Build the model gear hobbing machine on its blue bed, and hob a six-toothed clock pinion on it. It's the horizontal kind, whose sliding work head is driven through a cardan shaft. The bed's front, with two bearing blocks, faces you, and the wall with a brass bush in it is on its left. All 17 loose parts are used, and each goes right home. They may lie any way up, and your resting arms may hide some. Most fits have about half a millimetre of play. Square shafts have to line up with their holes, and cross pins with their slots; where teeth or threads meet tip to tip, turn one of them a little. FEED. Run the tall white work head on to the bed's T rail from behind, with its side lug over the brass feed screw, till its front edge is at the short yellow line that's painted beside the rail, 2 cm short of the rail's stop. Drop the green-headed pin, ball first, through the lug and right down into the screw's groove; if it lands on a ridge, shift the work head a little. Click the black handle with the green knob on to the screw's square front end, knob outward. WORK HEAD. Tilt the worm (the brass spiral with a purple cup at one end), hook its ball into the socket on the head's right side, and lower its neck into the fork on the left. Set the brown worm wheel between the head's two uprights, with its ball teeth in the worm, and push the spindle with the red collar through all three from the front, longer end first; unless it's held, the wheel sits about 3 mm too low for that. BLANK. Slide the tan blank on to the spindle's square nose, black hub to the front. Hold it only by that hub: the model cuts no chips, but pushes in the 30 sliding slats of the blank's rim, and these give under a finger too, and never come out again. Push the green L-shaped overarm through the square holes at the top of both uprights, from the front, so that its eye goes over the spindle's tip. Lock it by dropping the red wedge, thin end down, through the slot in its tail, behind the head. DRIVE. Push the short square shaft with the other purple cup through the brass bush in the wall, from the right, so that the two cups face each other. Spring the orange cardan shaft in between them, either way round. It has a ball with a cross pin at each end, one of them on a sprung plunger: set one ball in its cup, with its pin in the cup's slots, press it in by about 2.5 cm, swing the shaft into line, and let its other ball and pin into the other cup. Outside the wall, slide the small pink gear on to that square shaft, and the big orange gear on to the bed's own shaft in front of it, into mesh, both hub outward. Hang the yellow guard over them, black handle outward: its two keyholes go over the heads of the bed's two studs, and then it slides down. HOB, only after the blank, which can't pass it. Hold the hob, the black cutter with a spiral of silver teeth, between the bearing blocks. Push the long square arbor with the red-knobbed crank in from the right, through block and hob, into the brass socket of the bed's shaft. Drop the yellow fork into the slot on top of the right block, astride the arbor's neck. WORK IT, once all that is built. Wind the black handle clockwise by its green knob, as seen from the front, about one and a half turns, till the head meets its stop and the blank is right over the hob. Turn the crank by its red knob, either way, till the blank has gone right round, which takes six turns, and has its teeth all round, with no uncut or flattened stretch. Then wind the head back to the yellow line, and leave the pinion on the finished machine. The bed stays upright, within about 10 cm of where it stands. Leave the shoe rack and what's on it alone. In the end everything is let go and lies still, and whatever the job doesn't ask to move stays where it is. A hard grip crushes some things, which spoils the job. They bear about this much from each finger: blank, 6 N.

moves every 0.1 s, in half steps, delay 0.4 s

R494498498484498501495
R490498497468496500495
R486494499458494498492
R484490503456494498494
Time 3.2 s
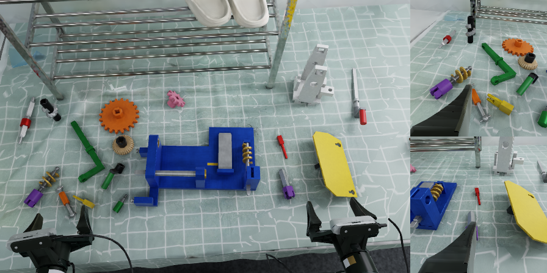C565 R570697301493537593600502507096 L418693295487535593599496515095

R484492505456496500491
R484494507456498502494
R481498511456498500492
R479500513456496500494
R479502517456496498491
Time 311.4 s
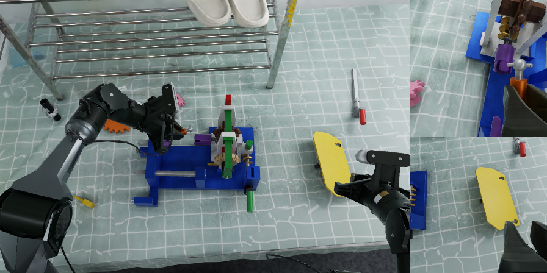C565 R580677308510579560599498487022 L484693343562579506517494402015

L516514501
L514520497500504500490
L512522497500506500490
L510524497
L506518496
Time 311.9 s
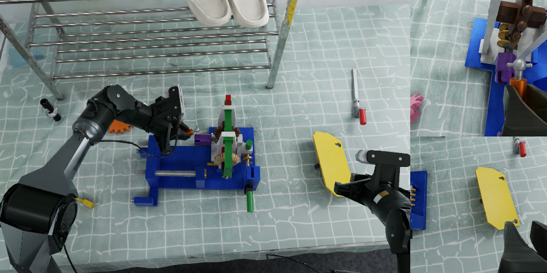C565 R580677308510579560599498487022 L488695343564577506512497401015

L504504498
L506494498
L506492498
L506492498
L504492498
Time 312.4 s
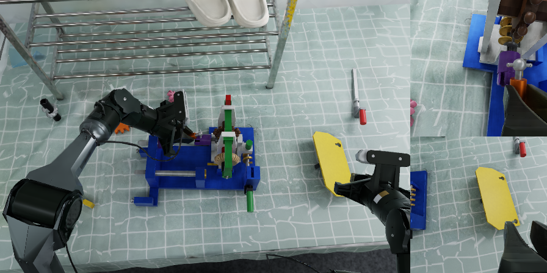C565 R580677308510579560599498487022 L489700343563577504510497401015

L502494498
L502494500
L502496500
L500496500
L500496500
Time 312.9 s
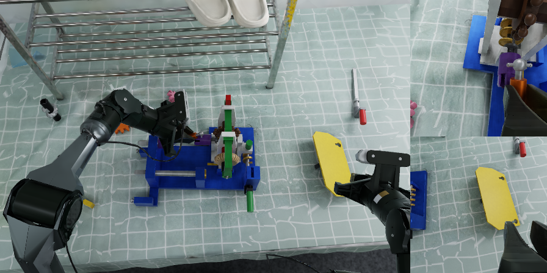C565 R580677308510579560599498487022 L490700343564577504510497401015

L500496500
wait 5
L490498497500502502490
L482498495500502504490
L484498495
L482500497
L480502497500502506490
L478506499500500508490
L478506501499498510490
L478506503499496512490
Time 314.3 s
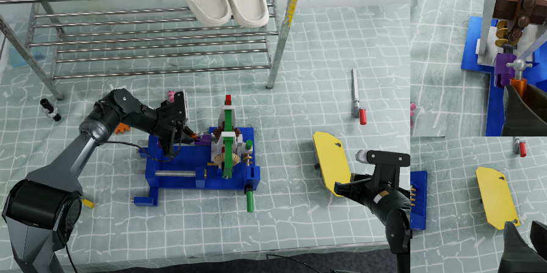C565 R580677308510579560599498487022 L490699342564577503509497400015

L474506505499496512490
L482506505501498510490
L488508505502498506490
L490506505
L490504507
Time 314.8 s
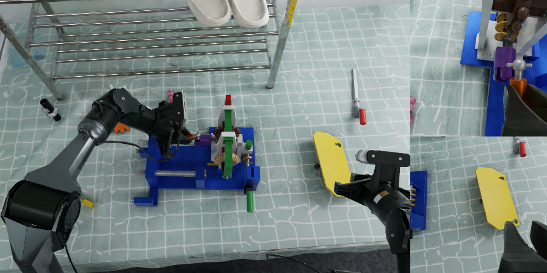C565 R580677308510579560599498487022 L488700342561579502508497400015

L490506505
L490504505
L488506507
L488506505
L490504505
L490504505
L492504506
L494502504
L496500504
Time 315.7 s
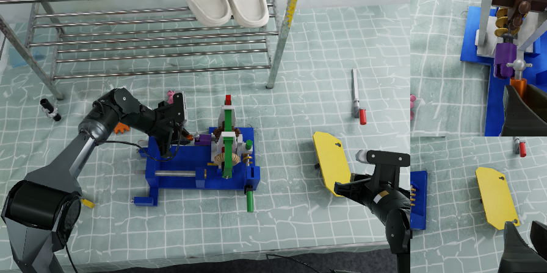C565 R580677308510579560599498487022 L487700342559580502508497400015

L496500504
L498500502
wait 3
L494504502510498503490
L488506501518496507490
L486508501522494509490
L486508501524494509490
L494504502518496507490
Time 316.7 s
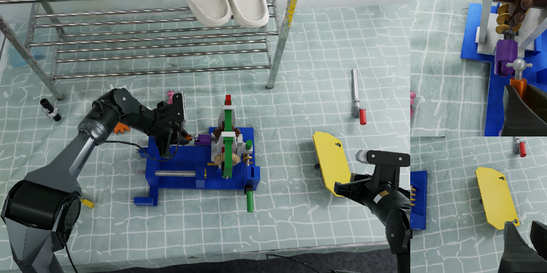C565 R580677308510579560599498487022 L486701342559581503509497400015

L494504502518498507490
L492504502520496507490
L492504502516498505490
L494504502508498502490
L496502502502496500490
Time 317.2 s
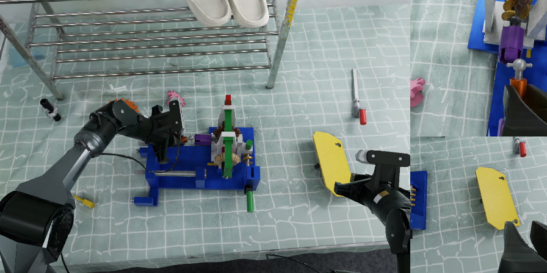C565 R580677308510579560599498487022 L483703342554583515513509401015

L496502504
L496502504
L496502502
L496504502
L496502504
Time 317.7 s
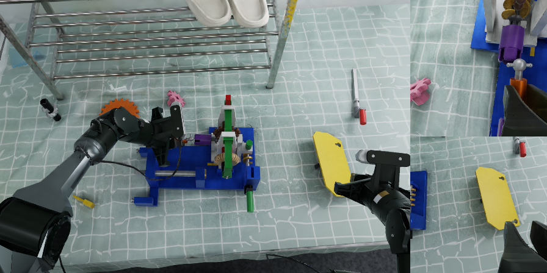C565 R580677308510579560599498487022 L483703341552583520513516402015

L496502504
L496502502
L496502502
L494504504508494506490
L494506504515492513490
L496506504519492517490
L496508504523492521490
L494508504523492521490
L494508506523492519490
L494506506523494519490
L494506506523494519490
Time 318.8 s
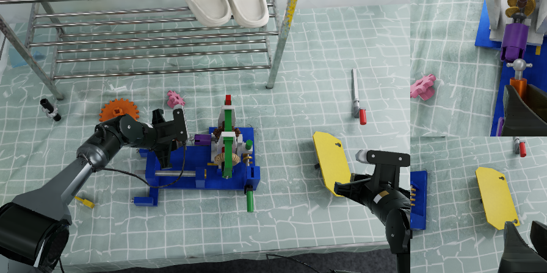C565 R580677308510579560599498487022 L483703341547584529516524404015

L494506506523492519490
L494506506523492519490
L494508504523494521490
L494510506523494521490
L490514505521494523490
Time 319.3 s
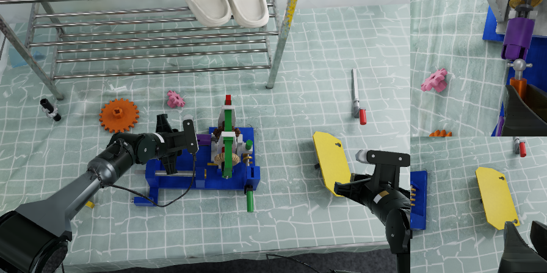C565 R580677308510579560599498487022 L484704341534584543515540410015

L488518505519494527490
L490514505513496519490
L492508508507500514490
L492510508503502510490
L492510508501502510490
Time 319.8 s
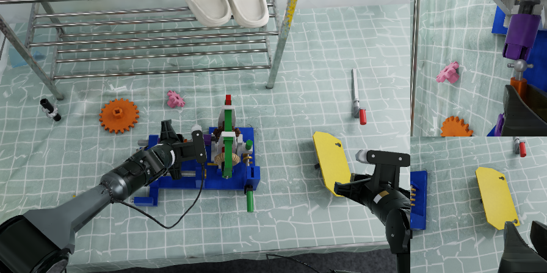C565 R580677308510579560599498487022 L484705341521579558515556418015

L492510508501502510490
L492510508499502510490
L492510508499502510490
L492510508499502510490
L492510508499502510490
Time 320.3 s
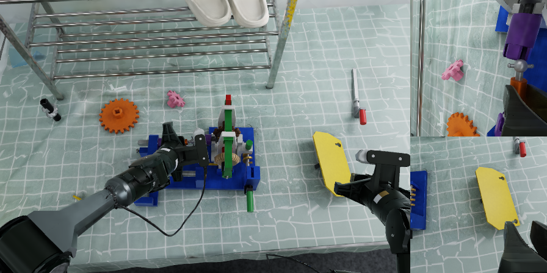C565 R580677308510579560599498487022 L484705341518576562514560421015

L492510508499502510490
L496508508507506510490
L500506508513510511490
L501508510512506509490
L501510512507504510490
L507510510503502510490
